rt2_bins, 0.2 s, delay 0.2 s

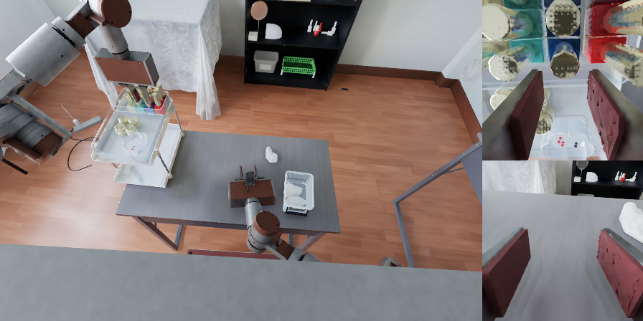R 493 1 42, 94 12 -31, 13 -99 0, 45. L 627 363 253, 0 0 -100, -10 -100 0, 29. Base. Head 3 58. Camera 61 2 790, 53 3 -85, 6 -100 0

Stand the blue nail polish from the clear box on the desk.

0 128 128 128 128 128 128 120 132 127 129 128 127 128 168 128 128 128 128 128
